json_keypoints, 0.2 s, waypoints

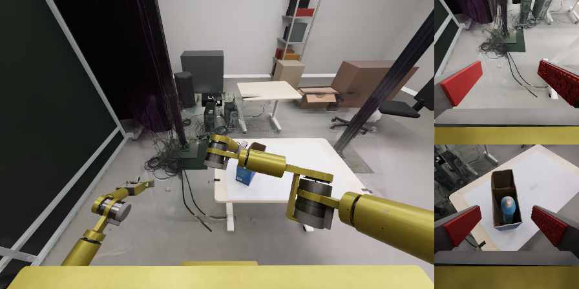R 607 -151 271, 51 -42 -75, -64 -77 -1, 80. L 555 430 98, 73 3 -69, 2 -100 -2, 83. Base. Camera 61 1 850, 73 1 -68, 0 -100 -1
{"right": {"points": [545.7, -100.1, 360.7, 639.4, -112.2, 271.4, 575.0, -188.9, 270.4]}, "left": {"points": [467.6, 427.1, 180.5, 555.9, 379.0, 97.2, 553.5, 481.9, 98.9]}, "base": [0.0, 0.0, 0.000]}

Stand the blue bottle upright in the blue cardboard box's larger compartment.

{"done": true}
